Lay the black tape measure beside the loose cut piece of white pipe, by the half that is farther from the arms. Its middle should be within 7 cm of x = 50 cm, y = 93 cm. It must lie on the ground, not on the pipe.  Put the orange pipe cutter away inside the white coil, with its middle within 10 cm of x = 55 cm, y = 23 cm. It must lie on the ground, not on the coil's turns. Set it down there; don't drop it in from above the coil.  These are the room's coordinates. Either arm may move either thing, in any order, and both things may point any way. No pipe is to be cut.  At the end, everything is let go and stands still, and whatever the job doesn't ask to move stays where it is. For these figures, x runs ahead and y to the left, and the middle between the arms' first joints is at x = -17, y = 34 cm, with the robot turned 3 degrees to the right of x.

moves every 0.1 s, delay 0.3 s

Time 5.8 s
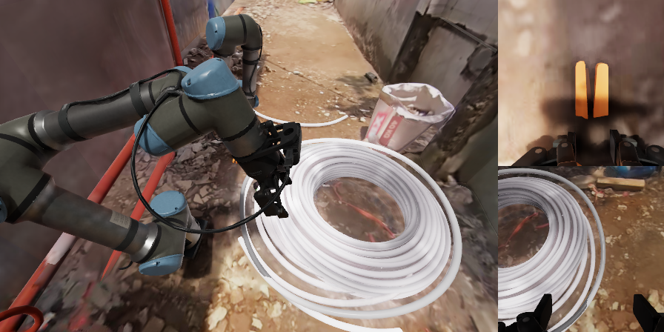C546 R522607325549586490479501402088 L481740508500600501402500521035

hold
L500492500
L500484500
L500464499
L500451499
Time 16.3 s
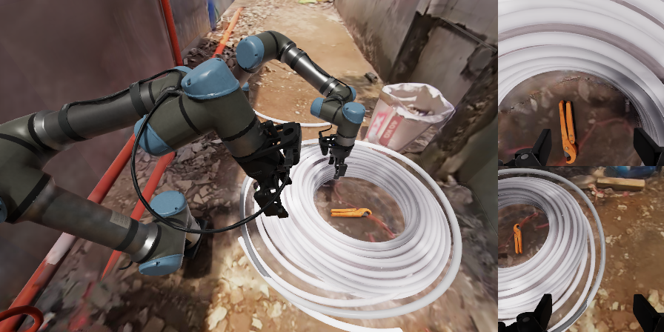C546 R522607325549586490479501402088 L590687424500600500502500600087

L420495524500509500500
L420495524500510500500
L420499523500509500500
L420502523500509500500
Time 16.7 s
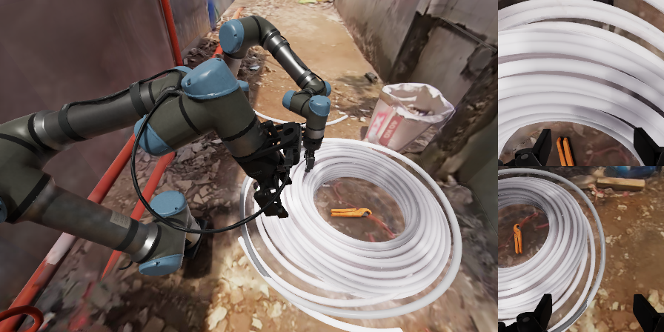C546 R522607325549586490479501402088 L561685432500600500513500599087

L422514522500507500500
L425523522500507500500
L439541517500505500500
L451551514500504500500
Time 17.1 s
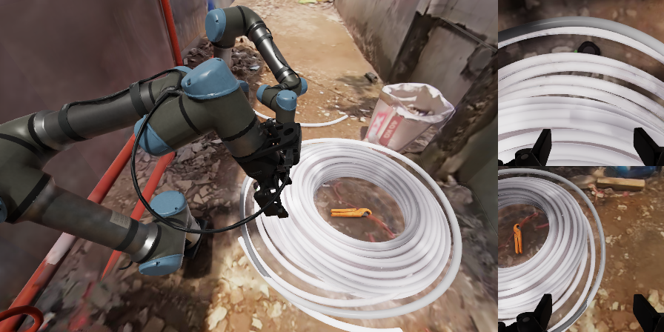C546 R522607325549586490479501402088 L532685440500600500524500597087

L472554508
L483549505
L495535501
L496525501
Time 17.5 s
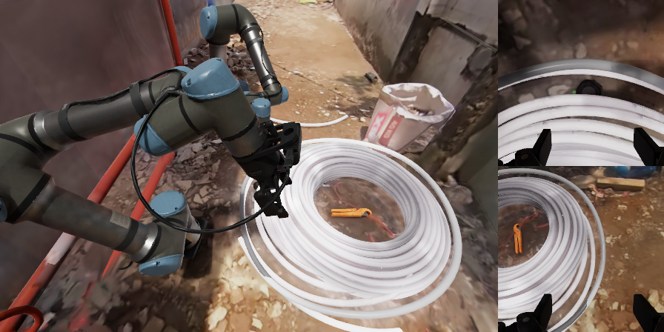C546 R522607325549586490479501402088 L511699446500600500530500595087

L499512501
L499506501
hold
hold
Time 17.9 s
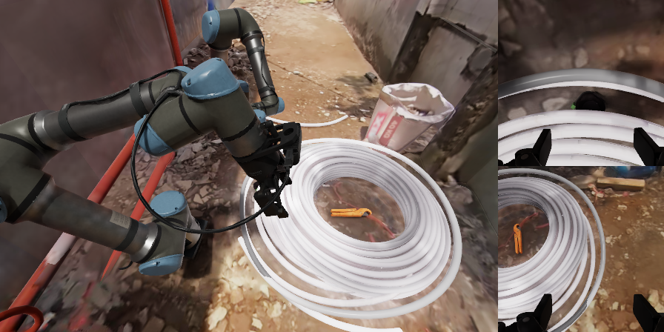C546 R522607325549586490479501402088 L509711447500600500530500595087

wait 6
L498508501500501498500
L497515501499501496500
L494532502496503488500
L494543502493505482500
L495546503494505483500
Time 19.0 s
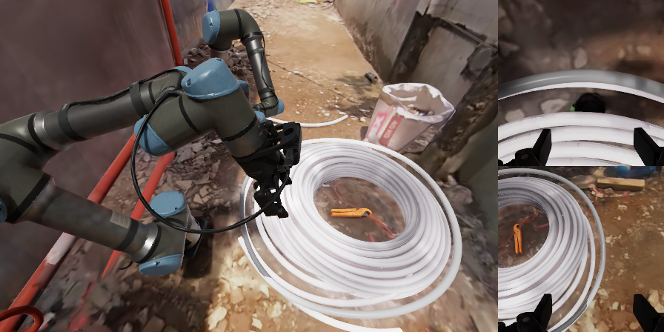C546 R522607325549586490479501402088 L508713447501600500531500595087

L498539502496503488500
L501526500498501495500
L501519500
L502508500
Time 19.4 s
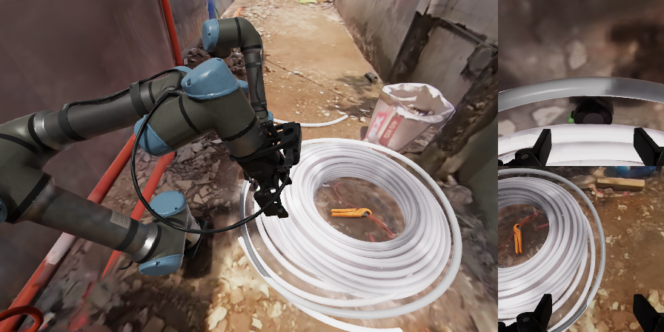C546 R522607325549586490479501402088 L507727448520598493535500594087

L501504501
hold
hold
hold
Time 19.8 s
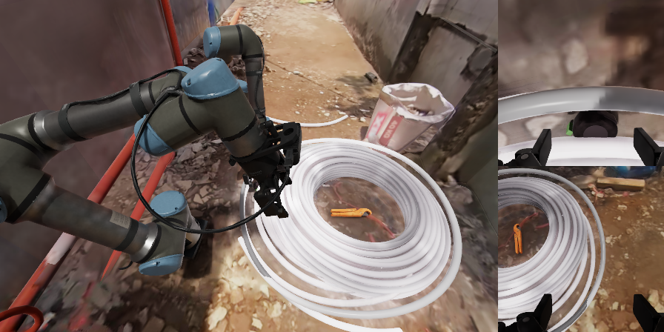C546 R522607325549586490479501402088 L507733448523597491536500593087

hold
L501503499
L503506498
L504509498
L504508498
L504509498
L504509498
L504509498
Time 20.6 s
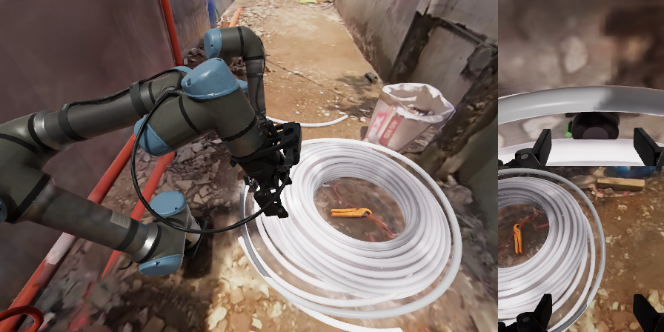C546 R522607325549586490479501402088 L508735447523597491536500593087

L503509498
L503509498
L503509498
L503509499
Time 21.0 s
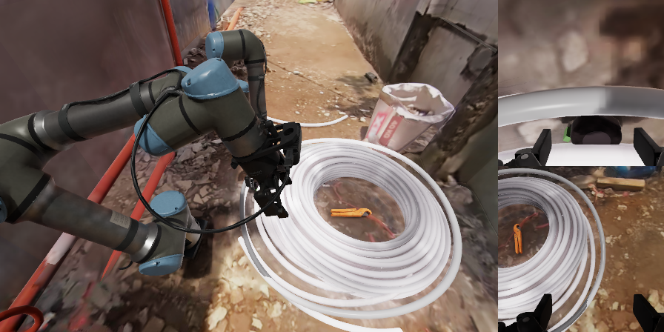C546 R522607325549586490479501402088 L509738447523597491536500593087

L503509499
L502506499500500500460
L501502499500500500460
L500500499500500500460
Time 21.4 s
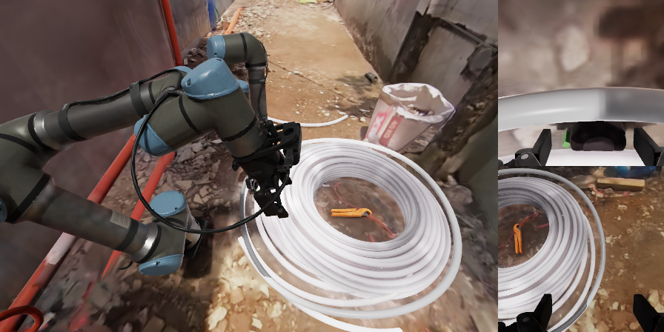C546 R522607325549586490479501402088 L510741446523597491536500593087

L500501500500500500460
L500501500500500500460
L500501500500500500460
L500501500501500500460
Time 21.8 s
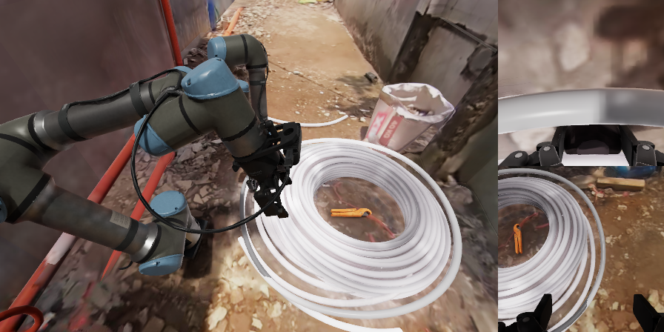C546 R522607325549586490479501402088 L511742446523597491536500593061

hold
hold
hold
hold
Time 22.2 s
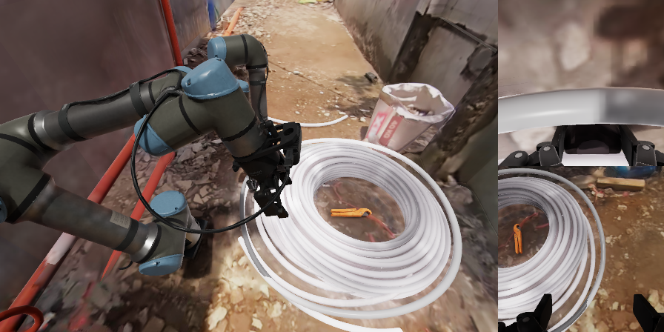C546 R522607325549586490479501402088 L511742446523597491536500593061

L497499502501500503490
L495498503502500506490
L493496504505500513490
L494494502507500517490
L494492501508500521490
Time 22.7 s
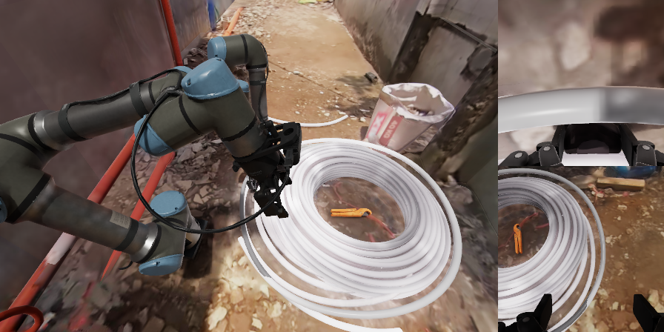C546 R522607325549586490479501402088 L511742446523597492536500593061

L494491501508500522490
L494490502508500520490
L494490501507500517490
L495490501504500510490
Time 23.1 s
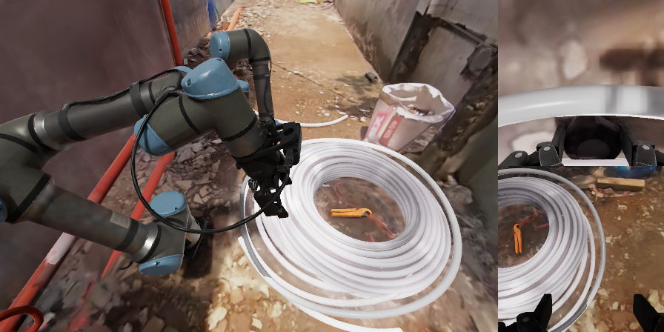C546 R522607325549586490479501402088 L508741448499600501536499593061

L496489501502500506490
L498488501500500500490
L499488500499500497490
L500488499497500494490
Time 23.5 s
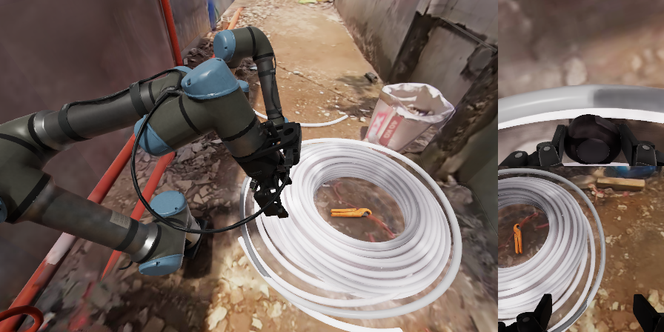C546 R522607325549586490479501402088 L505738448480598508536499593061

L500489499497500493490
L501488499497500493490
L501488499497500493490
L500492499498500496490
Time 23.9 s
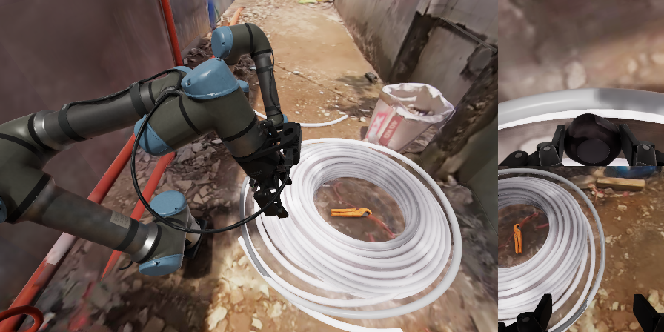C546 R522607325549586490479501402088 L505734449484598507536499593061

L500496499
hold
hold
L499491499
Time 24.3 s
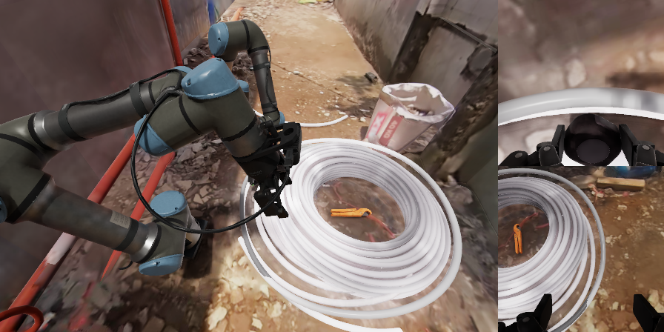C546 R522607325549586490479501402088 L505731449491599504536500593061

L498483499
L495464500499501499490
L493451502499502498490
L498434509499503497490
L505427516499503497490
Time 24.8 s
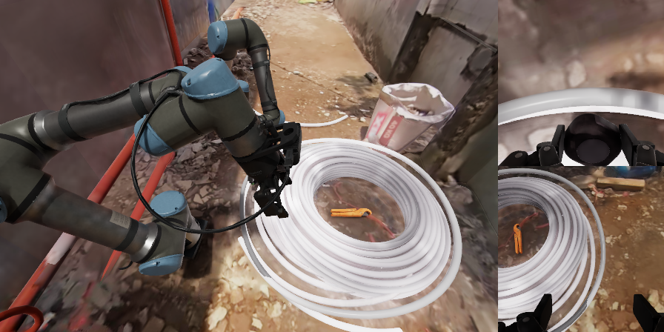C546 R522607325549586490479501402088 L505727449490599504536499593061

L524433529498504496490
L538445539498504496490
L552469549498505496490
L557481551498505496490
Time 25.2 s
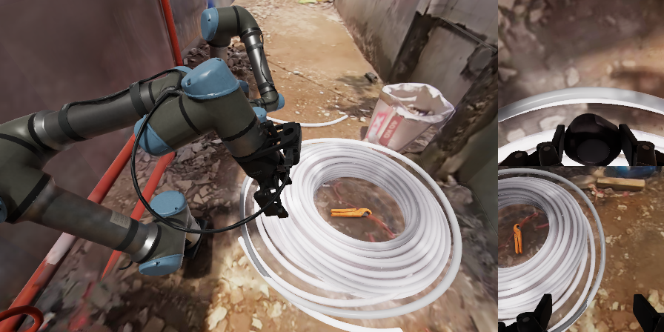C546 R522607325549586490479501402088 L504708452493600504539499592061

L561495553497505495490
L562496552497505494490
L562499552497505495490
L562499552497506495490
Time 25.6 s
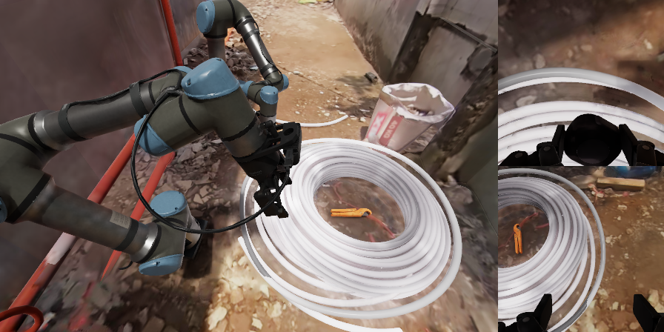C546 R522607325549586490479501402088 L522693470499600501545500589061

L562499552497506495490
L562499552497506494490
L563499552497505495490
L562500553497505495490
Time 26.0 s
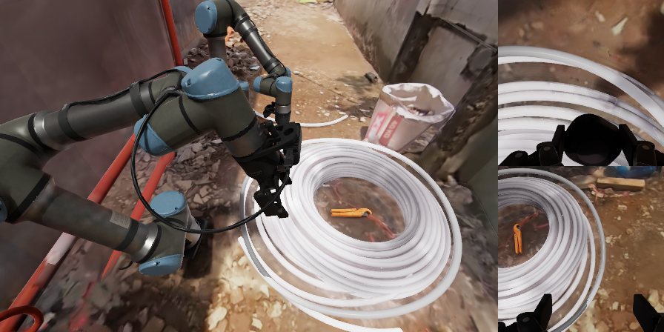C546 R522607325549586490479501402088 L545693488505600497551500586061

L562499553497505496490
L561500552497505496490
L562500552497505496490
L562500552497505496490
